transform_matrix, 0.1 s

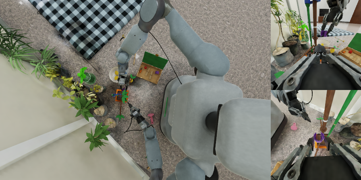R 395 -86 232, -7 73 -68, 100 10 0, 33. L 350 7 218, 70 -70 -17, -71 -71 0, 0. Camera 286 -44 1251, 2 -6 -100, -99 -15 -1
right matrix: -0.064 0.995 -0.070 0.395 0.672 0.095 0.734 -0.086 0.738 0.000 -0.675 0.232; gripper: 0.033
left matrix: 0.123 -0.706 0.698 0.350 -0.117 -0.709 -0.696 0.007 0.985 0.005 -0.170 0.218; gripper: 0.000

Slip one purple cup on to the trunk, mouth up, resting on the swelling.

right matrix: -0.041 0.998 -0.044 0.403 0.668 0.060 0.742 -0.081 0.743 0.001 -0.669 0.236; gripper: 0.026
left matrix: 0.124 -0.705 0.698 0.349 -0.117 -0.709 -0.696 0.008 0.985 0.004 -0.170 0.218
